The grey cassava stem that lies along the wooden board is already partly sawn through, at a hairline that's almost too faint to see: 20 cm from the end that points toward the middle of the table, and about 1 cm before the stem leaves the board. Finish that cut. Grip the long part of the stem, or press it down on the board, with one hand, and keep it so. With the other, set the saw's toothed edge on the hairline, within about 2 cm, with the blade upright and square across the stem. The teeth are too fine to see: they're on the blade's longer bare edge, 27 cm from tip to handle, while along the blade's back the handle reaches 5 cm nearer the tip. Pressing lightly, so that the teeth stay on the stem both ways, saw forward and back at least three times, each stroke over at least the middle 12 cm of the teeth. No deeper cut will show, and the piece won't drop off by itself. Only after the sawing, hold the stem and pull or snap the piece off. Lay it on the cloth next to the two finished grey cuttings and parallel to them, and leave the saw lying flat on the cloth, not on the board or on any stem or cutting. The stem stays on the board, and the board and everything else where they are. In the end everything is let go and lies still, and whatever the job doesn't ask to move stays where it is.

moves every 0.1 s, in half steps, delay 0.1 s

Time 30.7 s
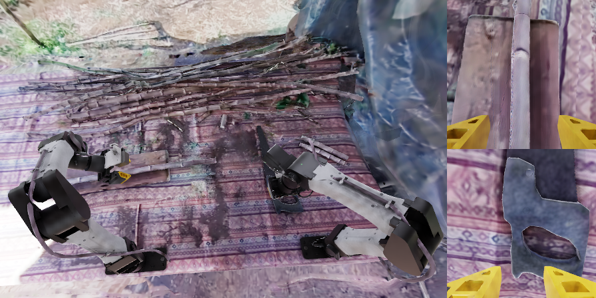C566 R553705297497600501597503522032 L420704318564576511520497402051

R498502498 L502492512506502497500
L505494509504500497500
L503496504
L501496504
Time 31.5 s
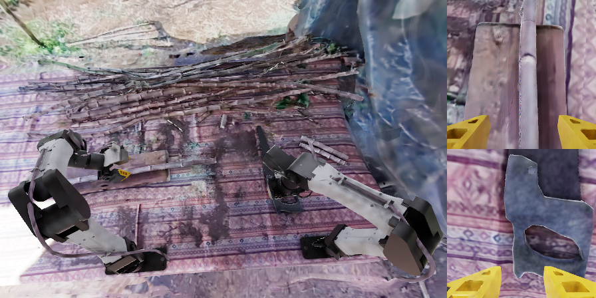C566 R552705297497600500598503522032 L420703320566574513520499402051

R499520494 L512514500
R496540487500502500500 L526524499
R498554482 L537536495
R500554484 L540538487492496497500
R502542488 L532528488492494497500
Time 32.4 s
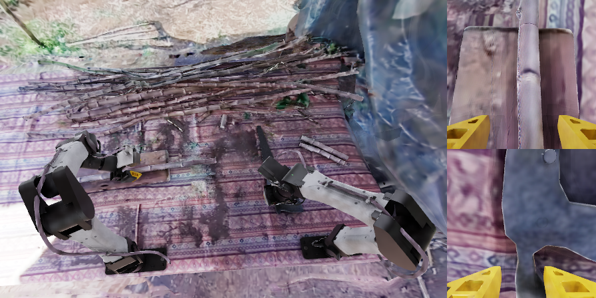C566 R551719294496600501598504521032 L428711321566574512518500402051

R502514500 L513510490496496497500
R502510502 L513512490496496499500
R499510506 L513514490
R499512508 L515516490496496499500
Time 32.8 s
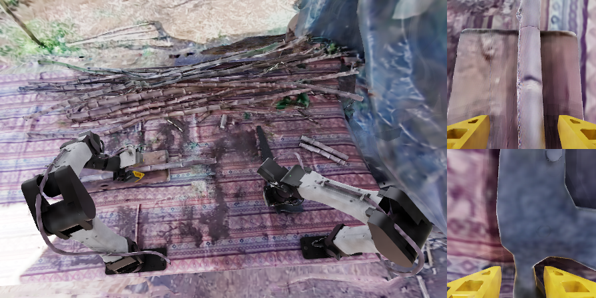C566 R551721294496600501598504521032 L430713322566574512518500402051

R501512508 L515514490494496499500
R503506506 L511510489496496497500
R503502504 L508508487496496497500
R503502504 L506506487
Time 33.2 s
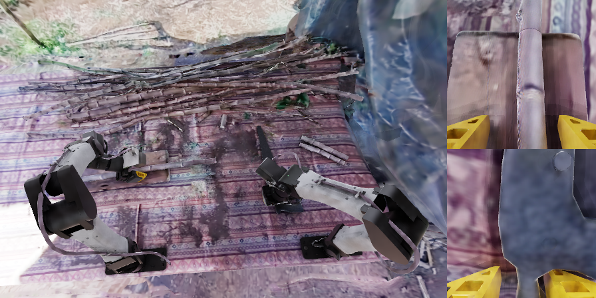C566 R550722295497600500598503521032 L431714322566574512518500402051

R503502504 L504504488
R503502504 L504504488
R501502504 L504504488
R501502504 L501500492
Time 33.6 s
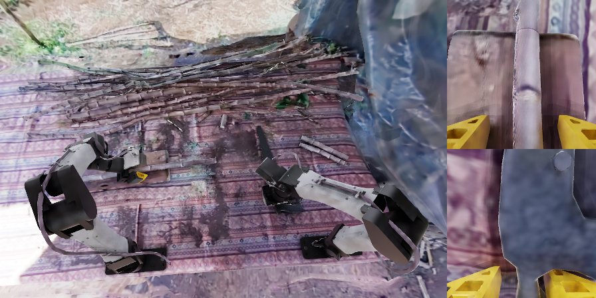C566 R550722295497600500598503521032 L432715321566574512519498402051

R503502504 L500496498
R503502504 L498498498
R504502503
R504502503
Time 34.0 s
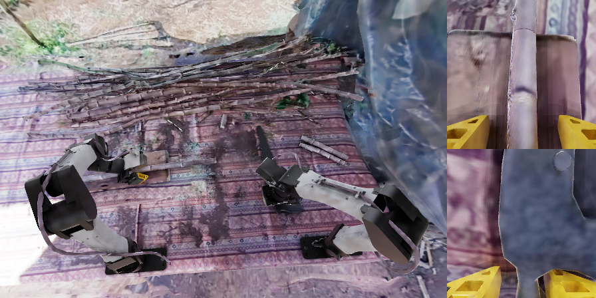C566 R550722295497600500598503521032 L432715321567574512520498402051

R504502503
R503502504
R503502504
R501502504
R502502502
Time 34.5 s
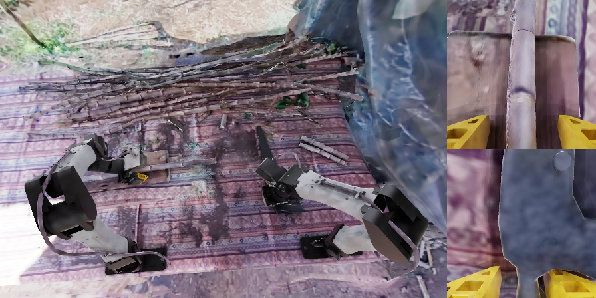C566 R550722295497600500598503521032 L432715321567574512520498402051

R503502504
R503502504500502500469 L498500500500500502460
R503502504500502500469 L500502500500500502460
R502492502498500500482 L500502500500500500471
R502484502498500500482 L500502500500500500482
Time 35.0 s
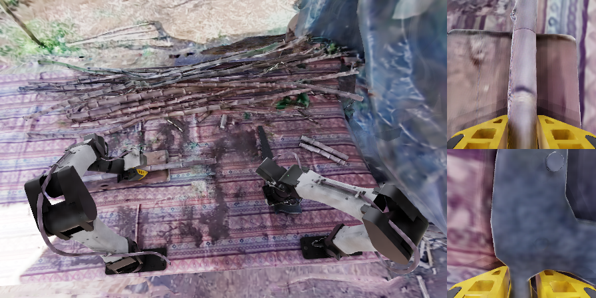C566 R550722295497600501598503521019 L432715320566574512520498402019

R497466504500500500482 L500502500500500500483
R491448507 L500502500500500500483
R474426513500502512490
R459410521503504521490
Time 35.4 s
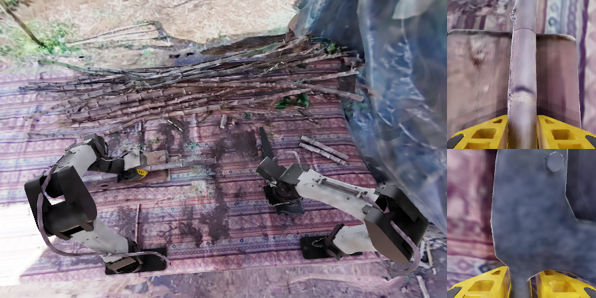C566 R552719293500600496598500521019 L432715320566574512520499402019

R438402528503504535490
R428402527502504543490
R423408520498504546490
R423410516494504548490
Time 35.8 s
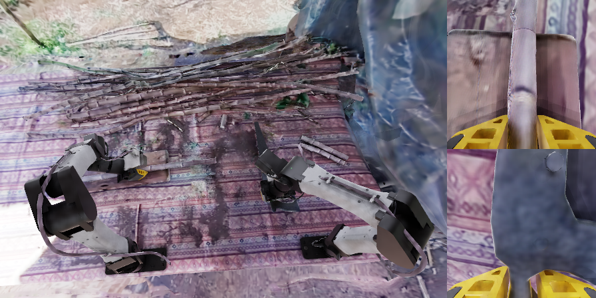C566 R543708295485599494597516521019 L432715321566574512520499402019

R419412516493504550490
R415412515493504552490
R409414516493504552490
R407416516493504552490
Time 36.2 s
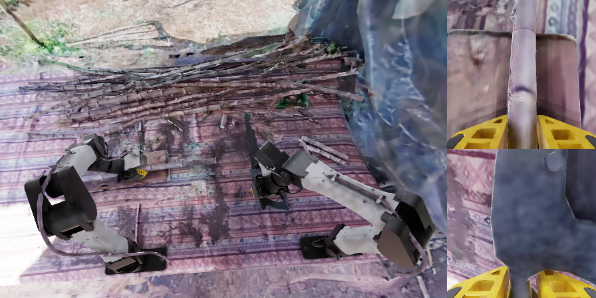C566 R531700295465593489591537518019 L432715321566574512520499402019

R405422516491504551490
R406428512487504549490
R406434510486502547490
R404434506486502549490
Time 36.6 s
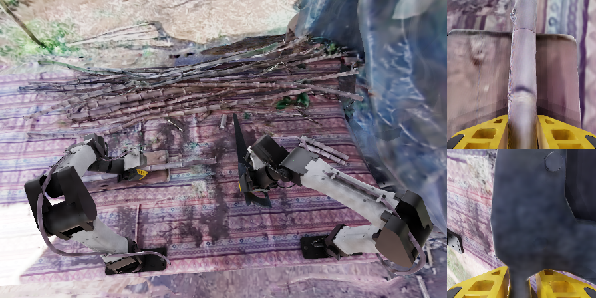C566 R520694298446583488582555514019 L432715321566574512520499402019

R403436503486500549490
R405438500484500546490
R409448498482498544490
R410452496482498544490
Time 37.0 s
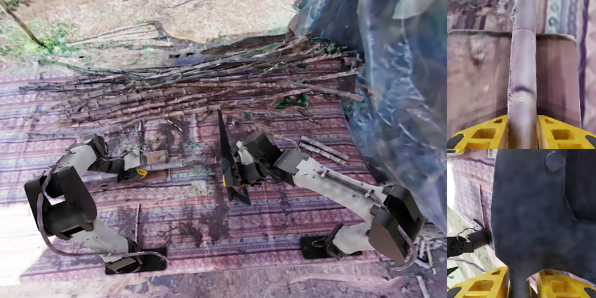C566 R502688300425565486564576509020 L432715321566574512520499402019

R414460495480498542490
R420472491479498538490
R425486490475498533490
R425492490475498533490
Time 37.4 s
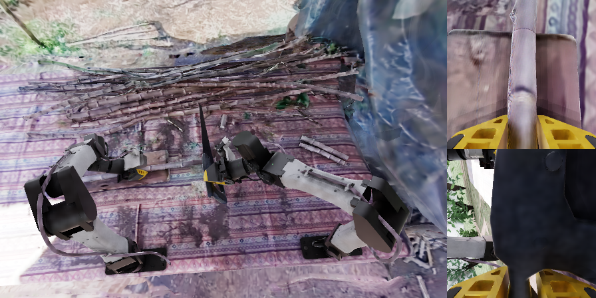C566 R487683302411543484543590507020 L432715321566574512520499402019

R424494492475496533490
R426498494476496531490
R428504496476498531490
R425504500478498531490
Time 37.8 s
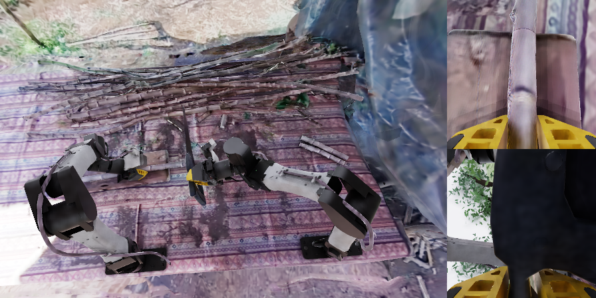C566 R473684302404522482522598500020 L432715321566574512520499402019

R423504506478498531490
R422498512482498530490
R440484512487500524490
R450478516492502517490
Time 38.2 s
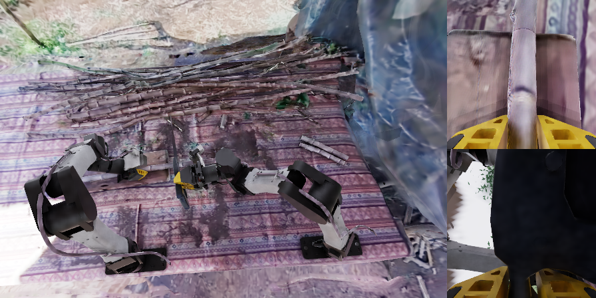C566 R463690301402507479509599492020 L432715321566574512520499402019

R453472518498502516490
R453472520502504514490
R457474519504504515490
R463474517504504513490
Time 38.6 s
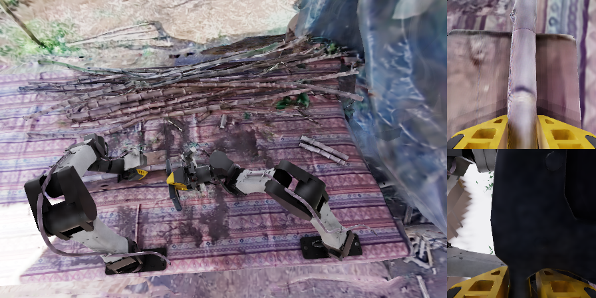C566 R458692301403503478506599487020 L432715321566574513520499402019

R467472518504506513490
R471470520507506511490
R471470518507506511490
R471472518507504511490
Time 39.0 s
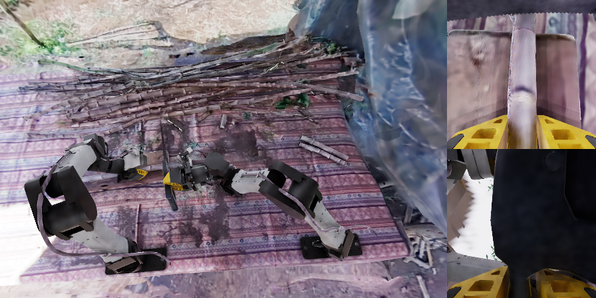C566 R454693302403501478504599486020 L432715321566574513520499402019

R471474518507504509490
R478474517505504509490
R482474514505504509490
R484474514505504507490
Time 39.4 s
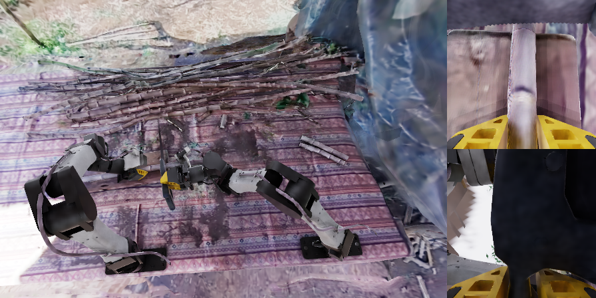C566 R452693303403500478503599487020 L432715321566574513520499402019

R486474512505504507490
R486474512505506507490
R486474512505506507490
R488476513505504507490
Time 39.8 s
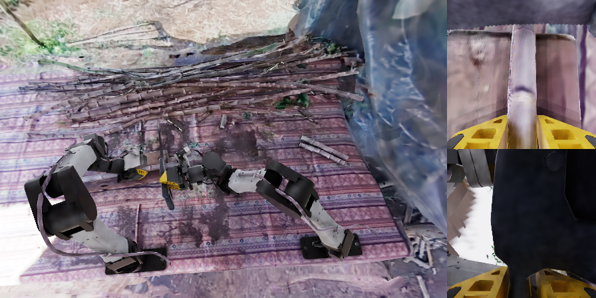C566 R451693303402499479502599487020 L432715321566574513520499402019

R493480509503502506490
R497490506
R501498504
hold
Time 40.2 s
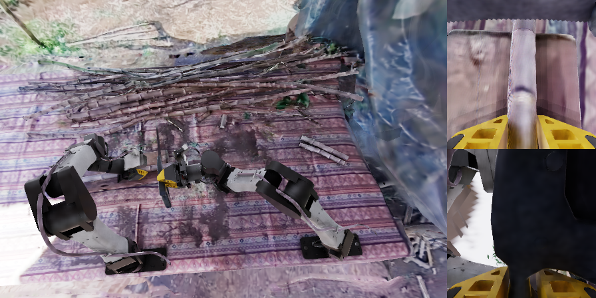C566 R450691304402498479500599488020 L432715321566574513520499402019

R502496502
R502496502
hold
hold
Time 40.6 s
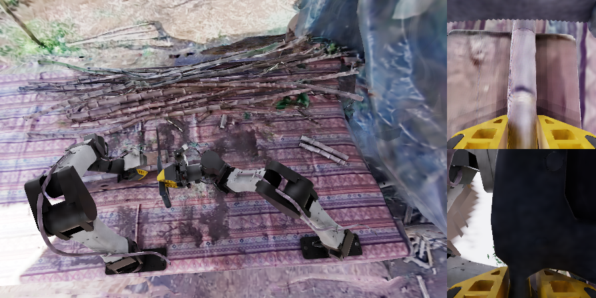C566 R450690304402497479500599489020 L432715321566574513520499402019

hold
R501510494500506498490
R502520486499510496490
R504532488499510496490
R504544486497506494490
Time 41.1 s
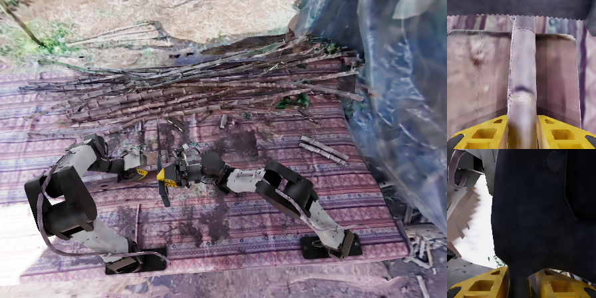C566 R450691304402496483498599489020 L432715321566574513520499402019

R509532461493504491490
R515522435489506489490
R516508427487504488490
R515488415489500490490
